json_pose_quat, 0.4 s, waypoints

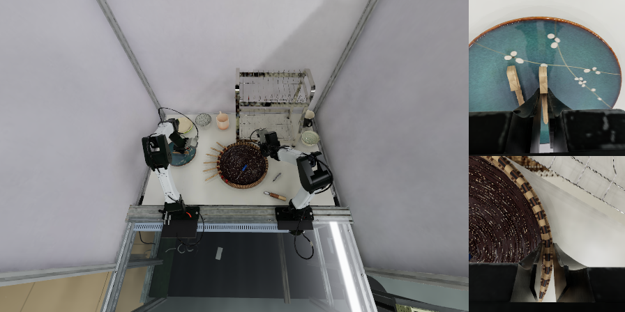R 378 -163 56, 63 26 -73, 44 -90 6, 14. L 385 355 36, -7 -28 -96, -100 6 5, 7. Camera -190 -4 979, 50 2 -87, 1 -100 -2
{"right": {"position": [0.378, -0.163, 0.056], "rotation": [0.054, -0.905, -0.220, -0.361], "gripper": 0.014}, "left": {"position": [0.385, 0.355, 0.036], "rotation": [0.122, 0.680, -0.718, 0.079], "gripper": 0.007}}

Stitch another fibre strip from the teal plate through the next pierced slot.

{"right": {"position": [0.367, -0.167, 0.043], "rotation": [0.051, -0.915, -0.218, -0.336], "gripper": 0.000}, "left": {"position": [0.379, 0.315, 0.090], "rotation": [0.106, 0.711, -0.688, 0.101], "gripper": 0.000}}
